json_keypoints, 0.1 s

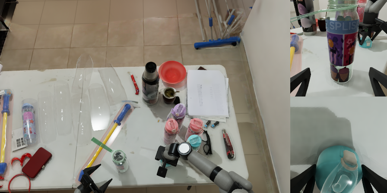R 381 -66 22, 0 -1 -100, 34 94 -1, 63. L 297 236 101, 65 -75 -6, -76 -66 0, 87. Camera 20 31 1354, 48 1 -88, 0 -100 -1
{"right": {"points": [380.8, -65.5, 142.4, 366.6, -105.3, 22.6, 394.8, -27.2, 22.1]}, "left": {"points": [218.2, 326.2, 107.7, 256.3, 200.6, 100.7, 337.2, 270.8, 100.5]}}

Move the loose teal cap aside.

{"right": {"points": [380.7, -65.5, 142.5, 369.1, -97.3, 22.5, 392.3, -33.2, 22.6]}, "left": {"points": [218.1, 325.8, 107.6, 255.7, 199.9, 100.7, 337.6, 271.0, 100.4]}}
